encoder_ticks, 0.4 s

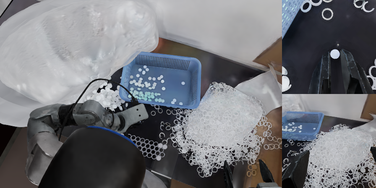R joints 18 -15 -71 -40 21 45 82, 163 -284 180, 89 35 -28, 36 -93 -1, 82. L joints -32 45 -46 -37 -82 63 42, 203 23 17, 38 -43 -82, -75 -66 0, 11. Camera 62 -41 753, 31 11 -94, 35 -94 0
2255,1878,1238,1598,2282,2564,2980,82,1682,2565,1519,1629,1112,2766,2528,11

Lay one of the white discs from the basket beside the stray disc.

2255,1878,1238,1598,2282,2564,2980,82,1691,2565,1513,1632,1145,2755,2506,0
